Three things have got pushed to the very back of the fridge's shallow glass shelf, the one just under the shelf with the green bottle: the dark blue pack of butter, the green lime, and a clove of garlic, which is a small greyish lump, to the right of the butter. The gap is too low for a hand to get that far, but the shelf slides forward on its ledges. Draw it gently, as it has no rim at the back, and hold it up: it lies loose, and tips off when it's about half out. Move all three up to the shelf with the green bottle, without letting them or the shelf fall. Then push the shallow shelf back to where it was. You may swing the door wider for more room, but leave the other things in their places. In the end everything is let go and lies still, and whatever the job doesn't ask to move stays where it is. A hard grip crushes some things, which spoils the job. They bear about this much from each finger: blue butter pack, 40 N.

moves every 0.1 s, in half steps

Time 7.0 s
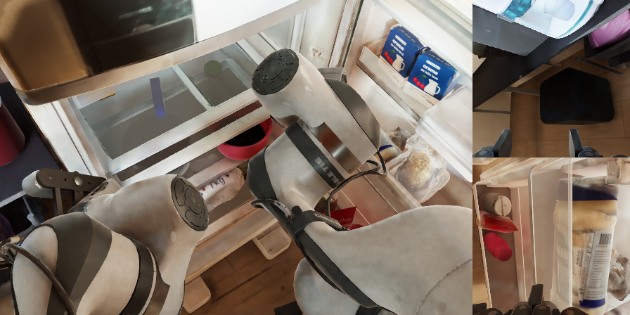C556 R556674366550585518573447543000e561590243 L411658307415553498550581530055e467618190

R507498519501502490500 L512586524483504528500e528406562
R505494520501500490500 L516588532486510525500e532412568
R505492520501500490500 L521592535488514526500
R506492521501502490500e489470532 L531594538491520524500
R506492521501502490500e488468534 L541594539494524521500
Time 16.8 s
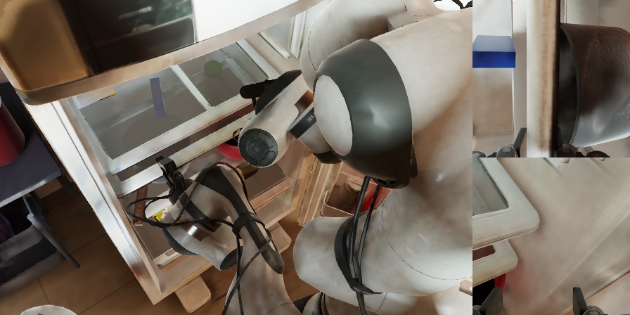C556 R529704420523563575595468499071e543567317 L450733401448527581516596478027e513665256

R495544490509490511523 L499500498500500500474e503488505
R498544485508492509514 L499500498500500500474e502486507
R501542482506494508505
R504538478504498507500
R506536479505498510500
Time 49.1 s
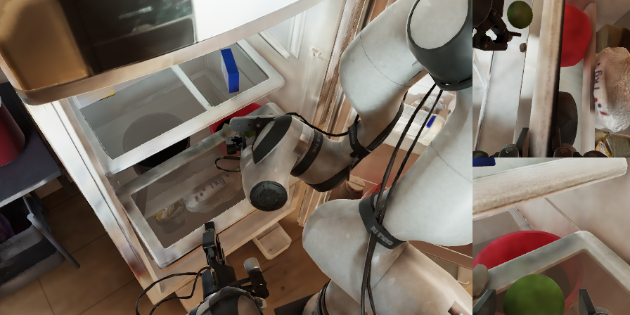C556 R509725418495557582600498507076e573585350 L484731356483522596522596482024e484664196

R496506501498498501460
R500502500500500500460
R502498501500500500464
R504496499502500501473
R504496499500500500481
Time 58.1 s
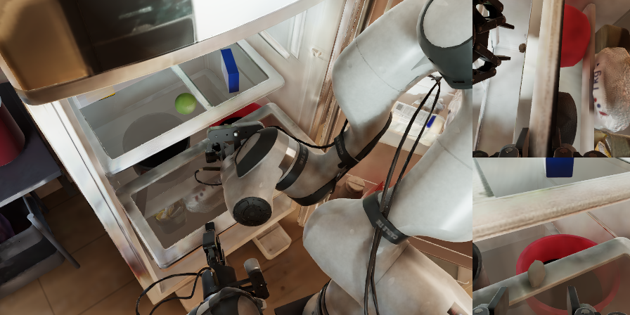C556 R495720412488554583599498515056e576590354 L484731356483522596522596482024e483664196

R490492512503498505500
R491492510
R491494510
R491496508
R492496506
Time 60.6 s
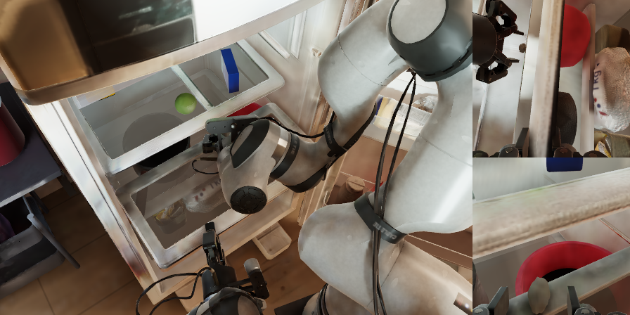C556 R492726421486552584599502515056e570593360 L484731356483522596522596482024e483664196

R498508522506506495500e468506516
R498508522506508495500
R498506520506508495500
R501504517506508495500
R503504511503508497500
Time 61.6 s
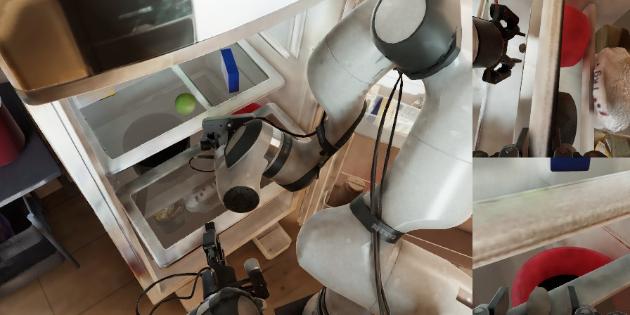C556 R491727425490550586599499512056e566595363 L484731356483522596522596482024e483664196

hold
R502502501501502498460
R502502501501500498460
R500500500501500498460
R500500500500500500460
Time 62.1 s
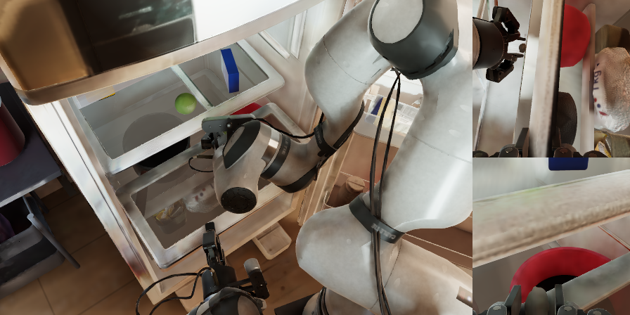C556 R492727425491549586599499511034e566595363 L484731356483522596522596482024e483664196

R500500500500500500466
R500500500500500500476
R500500500500500500481
R500500500500500500481
R500500500500500500481
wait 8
R499492496504502501490
R499484489507504504490
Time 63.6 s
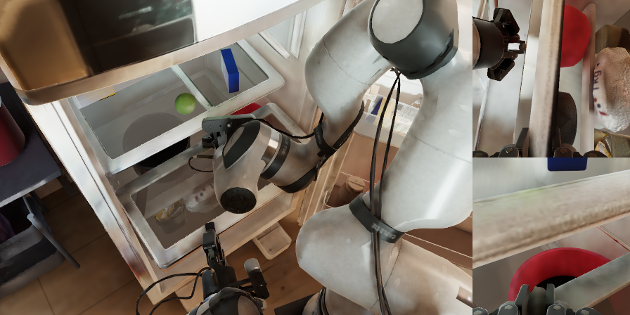C556 R492727425491549587599499510020e566595363 L484731356483522596522596482024e483664196

R512478474512510510490
R521474456512516516490
R539468437511524520490
R551462425511528520490
R554460430510528517490
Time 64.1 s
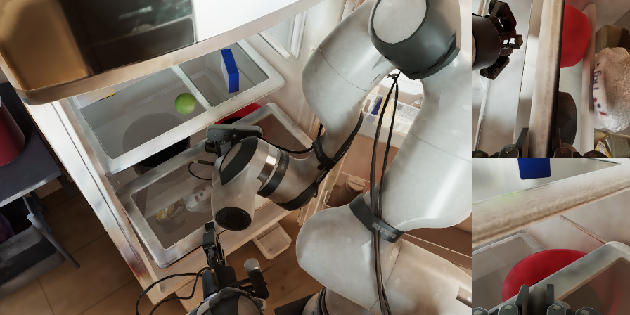C556 R497723419500543590600505498020e566595363 L484731356483522596522596482024e483664196

R547434426511526514490e531476472
R537410423513524512490e542474464
R509388428518514511490
R486382435519506512490
R454388449516492509490e536482471
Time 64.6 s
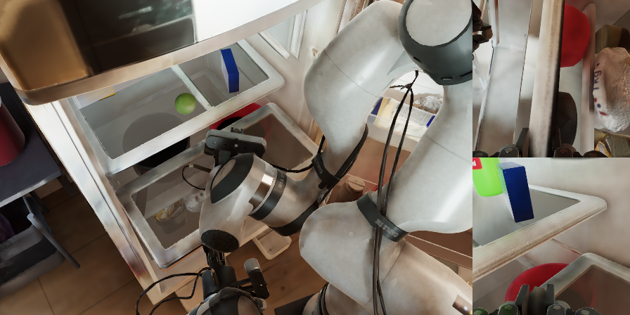C556 R497707407507535593599512488020e570592359 L484731356483522596522596482024e483664196

R435394460513484506490e537488473
R419406476506476500490
R411416491499474496490
R407436498492468493490
R406454502484466491490
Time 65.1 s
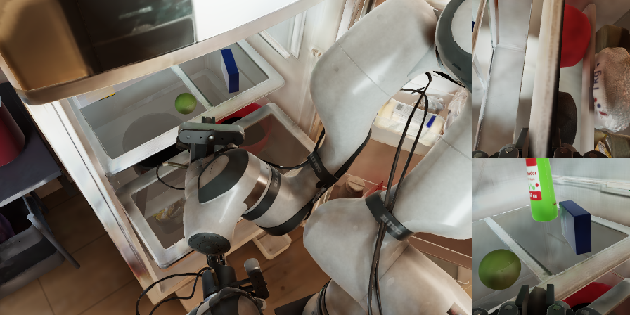C556 R482692403494532595599512503020e576590355 L484731356483522596522596482024e483664196

R427470506486472492490
R428484504486468492490e531496480
R425496501484462491490e524496482
R418504501484456489490
R417504507486452490490
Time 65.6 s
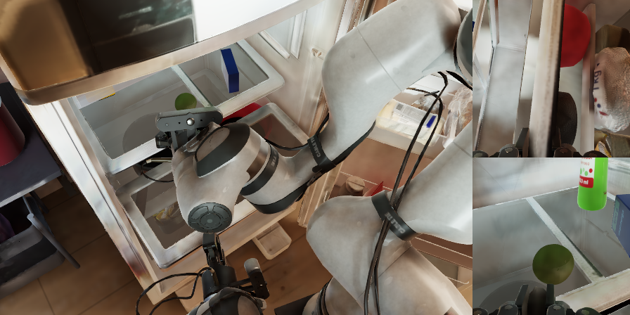C556 R468690402477543587597507522020e581591353 L484731356483522596522596482024e483664196

R423510515490452491490
R432516520492456491490
R444516521494462492490
R451518519496466493490
R454516514498470493490
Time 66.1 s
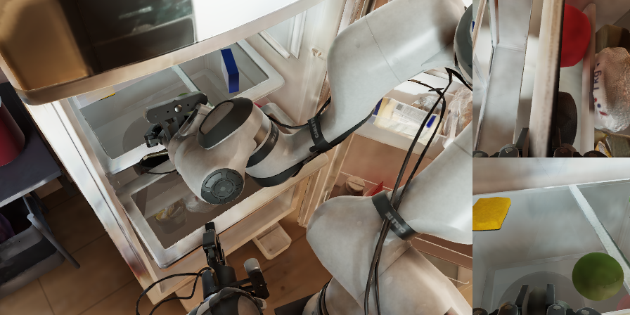C556 R457693405459551576589503545020e582593354 L484731356483522596522596482024e483664196

R459514511499474496490e478498510
R469510507501478496490e479496506
R473510507501480496490
R479512506502480494490
R484510506502482494490
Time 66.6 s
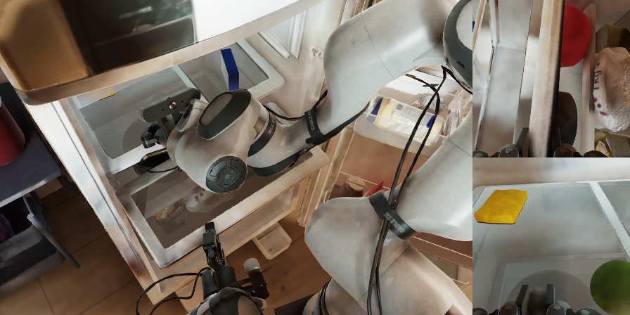C556 R453695406453552571584502554020e581595357 L484731356483522596522596482024e483664196

R486510504501484496490
R489508503501486496490
R489508501501486496490
R491506502501488496490
R492504500501488496490
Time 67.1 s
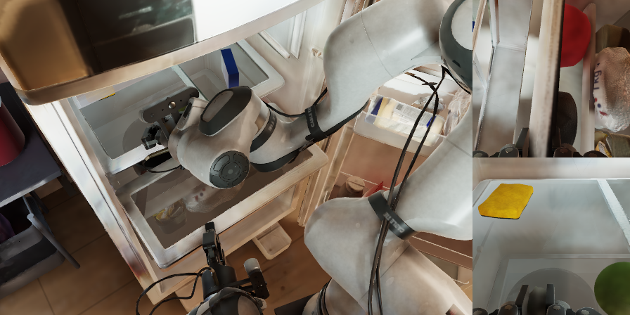C556 R452697406451554569582500558020e581595357 L484731356483522596522596482024e483664196

R494504500501490498490
R494502500502492499490
R494502500502492499490
R494500500502492499490
R494500500502492499490
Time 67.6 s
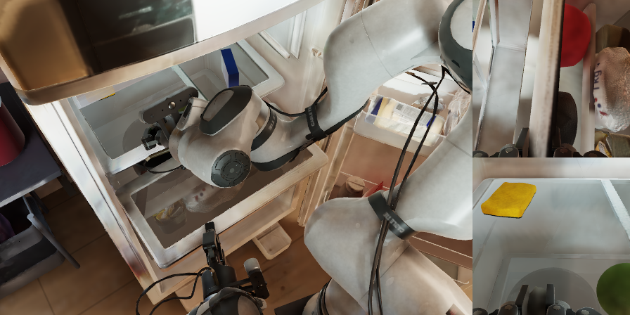C556 R452697406450554568580500559020e580595357 L484731356483522596522596482024e483664196

R496500501
hold
hold
hold
hold
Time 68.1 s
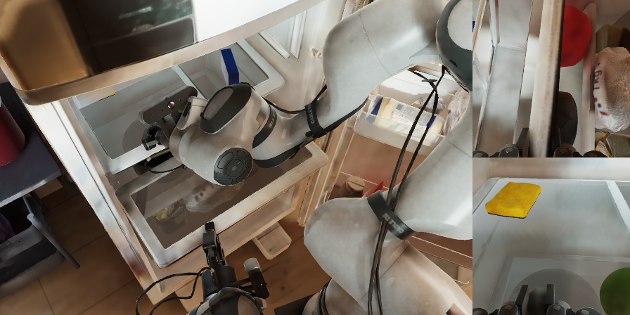C556 R451697406449553567579498562020e580594357 L484731356483522596522596482024e483664196

hold
hold
hold
hold
hold
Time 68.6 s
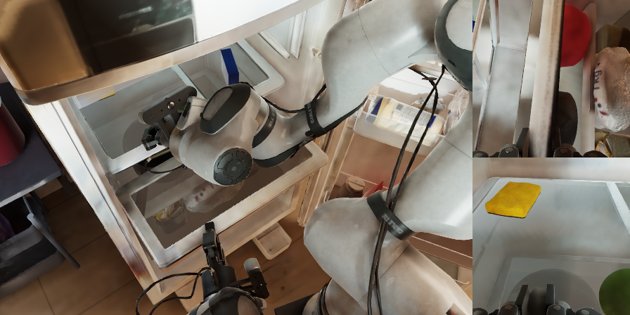C556 R451697406449553567579498562020e579594357 L484731356483522596522596482024e484664196

R500500500498502501531 L495502503500494500490
R500500500498502501531 L488504505498486501490
R500500500498502501530 L483504508498482501490
R500500500499502502522 L483506508495482503490
R503498497498498499513 L483508508496484501490
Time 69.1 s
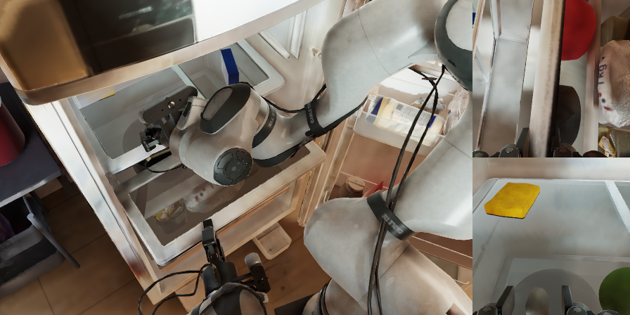C556 R451697406449553567579499561049e579593356 L483731358477522595522596483023e487662199

R504498493499494498500 L481508507496488501490
R514484479495488496500 L477508514496488501490
R525470470493482496500 L473510521498488501490
R545454459491480495500e565478434 L469510526497486503490
R563446454490480493500e575472414 L468510532495486503490e546490549
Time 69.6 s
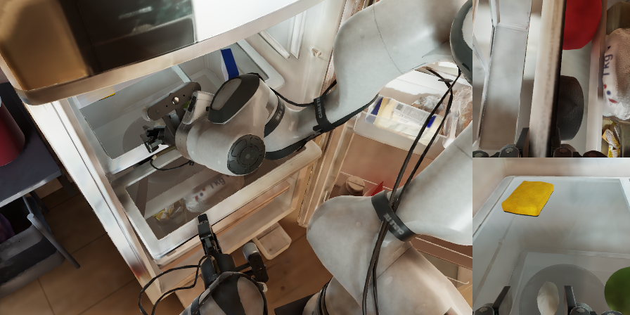C556 R453694402443557559573504568051e583591352 L479731361471523593522596483023e492660203

R568452451490484493500 L472508531495488503490
R581464457488488492500 L471508535496488501490
R592476464486490492500 L473510536496488501490
R588484471488490492500 L478510533496490501490
R595490482488492492500 L477510535496490501490
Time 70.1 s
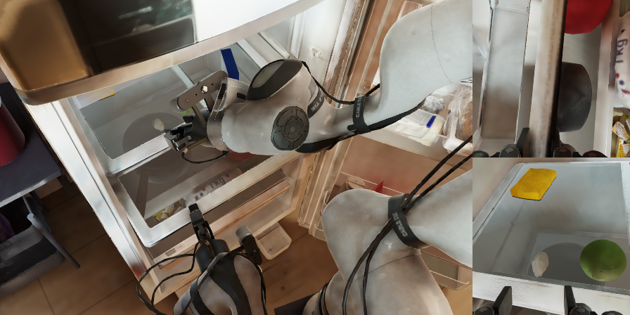C556 R467688395439564547568511572051e593586337 L473730367463524590522596483023e499659212

R596494486487494494500 L476510539496488501490
R589494489489496495500 L477510537496490501490
R586496492491496495500 L473510544495490503490
R581498493491496495500 L471510550497492503490
R556498494495496494500 L467510555498492501490
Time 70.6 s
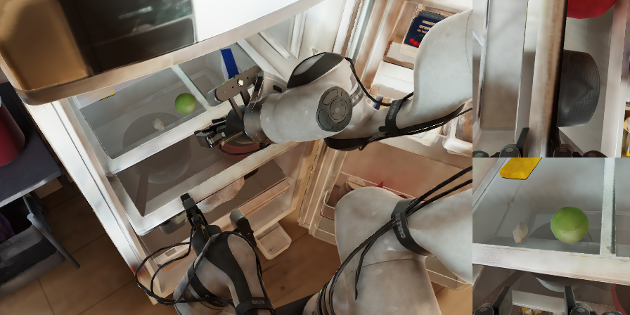C556 R482688393439569539567518572051e594582326 L468731374457525586522596483023e505659221

R534498497500496494500 L466510561498494501490e531518574
R513496500504496495500 L462510564498496501490
R502492501506496495500 L462510566498496501490
R499490502507496498500 L462512566498496499490
R499490504507496498500 L464512567500498500490
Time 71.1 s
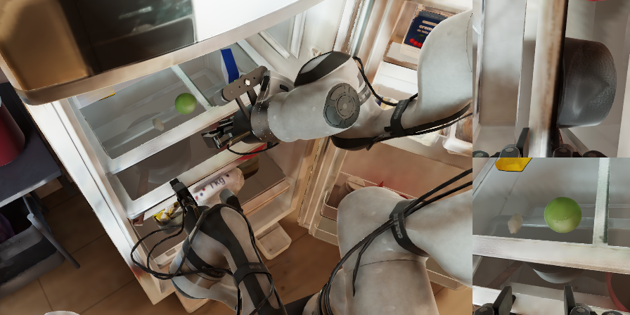C556 R485689393440571538567518572051e593580324 L461730383451526583522596483023e510660233

R503492503506498500500 L464514565499498502490
R505494504 L469514562
R504496501 L478514548
L483512543498502501490e504524549
R496498499 L486512540e504520545
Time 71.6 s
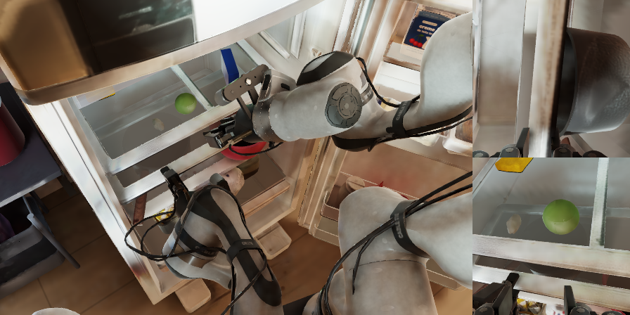C556 R486688393440570539566516573051e593580323 L454731393448526581522596484023e512663244

R496498499 L490512535498502501490
R496498501 L490512533
L493514529
L497516526499502498490
L500516521
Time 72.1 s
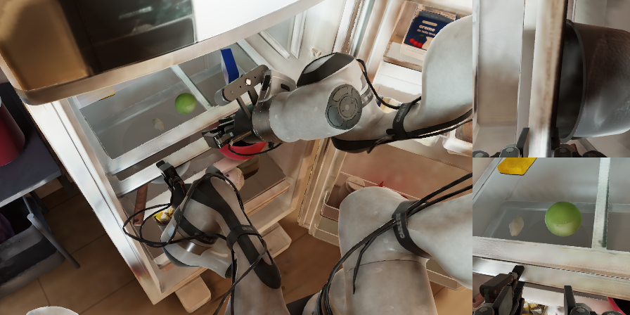C556 R485688393440569539566517573051e594581323 L451730397446526580522596483023e513663250

L500516521
L500516521
L500518521
L500518521500504500490
L503516518
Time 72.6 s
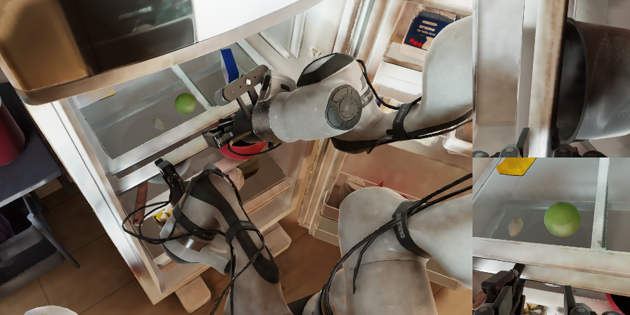C556 R485688393440569540567516573051e595581323 L450731398446526580522596483023e513663252

L503516518
L501516517
L503516518
L503516518
L503516518
L503516518
L503516518
L499516516500504500533
L496516513500504500533
L495516511500504500533
L497512510499506502523
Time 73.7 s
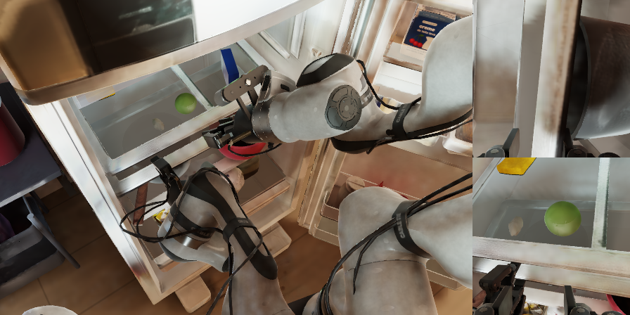C556 R485688393440569539567517573051e595581323 L448731399445527579523596484042e513664253

L516508496499508502514
L537508482498510501500
L552502463498510501500
L560498451498510501500
L561496443498510501500
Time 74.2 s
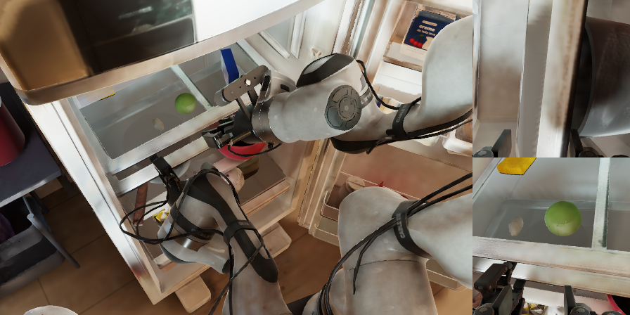C556 R485688393440569539567517573051e595581323 L449729397445525580523596485056e513663251

L551500448498508501500
L542506450496506501500e499462452
L534508454495504503500e501462463
L533510460495504503500
L536508463496504501500
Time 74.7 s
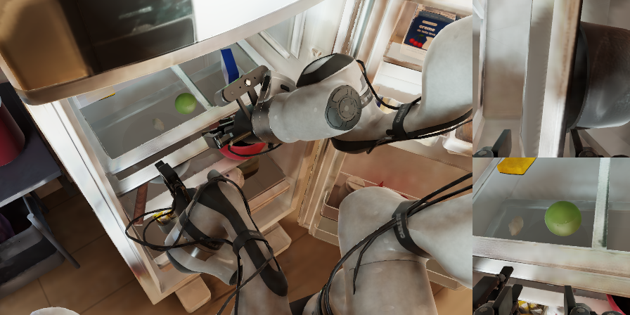C556 R485688393440569539566516573051e595581323 L453728392445525580523596485056e513658245

L535508465496506501500
L535508465496506501500
L535508465495506503500
L535508466497506503500
L531510472497506503500
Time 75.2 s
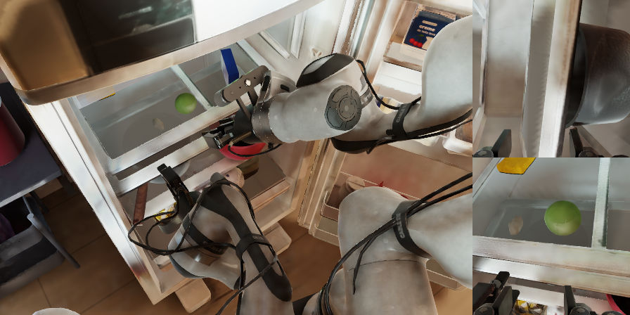C556 R485688393440570539567516573051e594581323 L455726389445526580523596485056e513655243

L528512475495506503500
L525514478495506503500
L525516480495506503500
L524516482495508503500
L526516483495508503500
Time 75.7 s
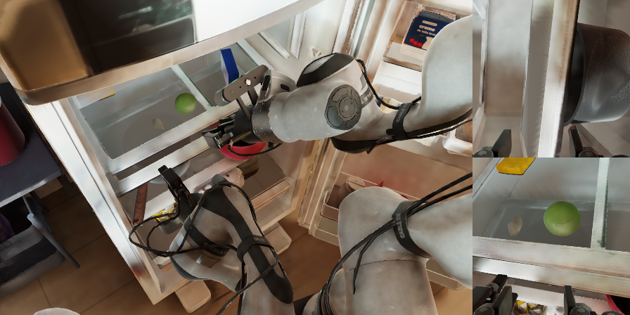C556 R485688393440570539567516573051e594581323 L456727388445526580523596484056e513653242

L523514486498506501500
L518508489
L508504494
hold
L495498503
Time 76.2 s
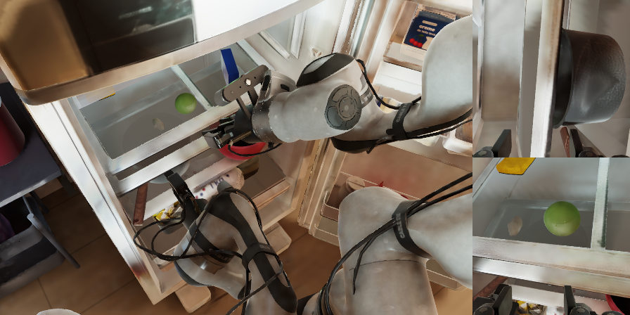C556 R485688393440570539567516573051e594581323 L459728386448527581522596483056e513653239

L495498503
L497500503
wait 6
L503500503
L503500503
L503500503
L503500503
L503500503
L503500503
